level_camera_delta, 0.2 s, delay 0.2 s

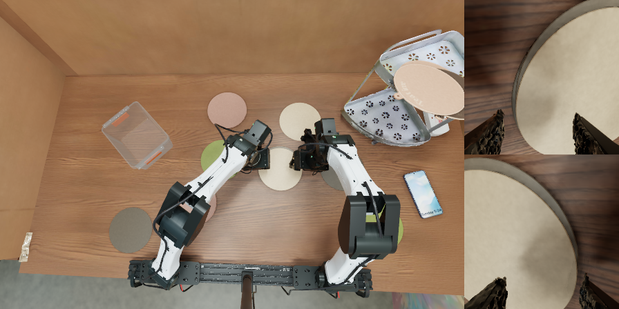R 183 906 210, -31 95 1, 95 31 -3, 50. L 45 903 215, 32 95 0, 95 -32 -1, 48. Camera 945, -6 96 27, 100 6 0

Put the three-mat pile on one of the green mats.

R500508499499500500501 L500509499500500500501
